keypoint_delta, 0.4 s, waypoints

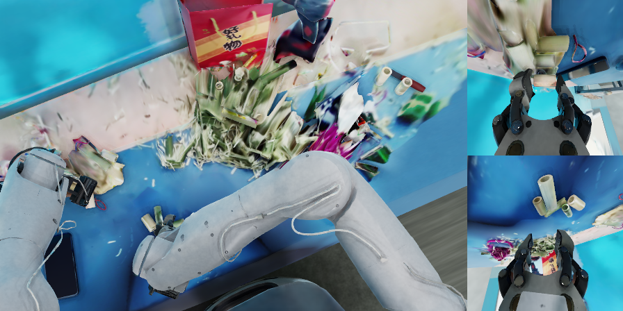R -123 1051 76, -1 95 30, -94 -11 33, 46. L -476 1083 198, -38 91 15, -36 0 -93, 43. Camera 1148, 0 97 24, 100 0 0

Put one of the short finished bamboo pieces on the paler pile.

R464523440514489528497504492 L500500500516500540485500459
